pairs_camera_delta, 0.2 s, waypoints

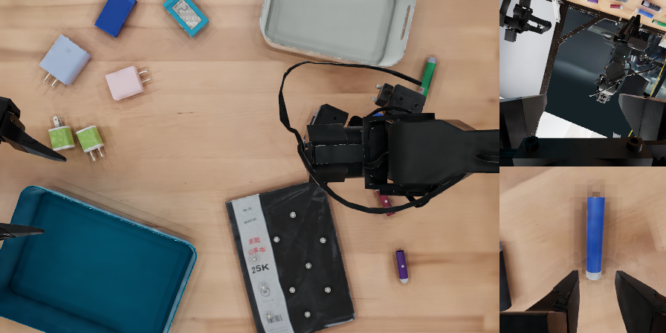R 167 -23 823, 1 -4 100, 92 40 1, 26. L -230 30 662, 98 22 3, 20 -94 26, 80. Camera 858, 1 4 -100

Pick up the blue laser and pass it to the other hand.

R: position x=-1 y=-2 z=+1 rotation rx=+0.0 ry=-0.1 rz=+0.0 grip=-1 | L: position x=+0 y=+0 z=+0 rotation rx=+0.0 ry=+0.0 rz=+0.0
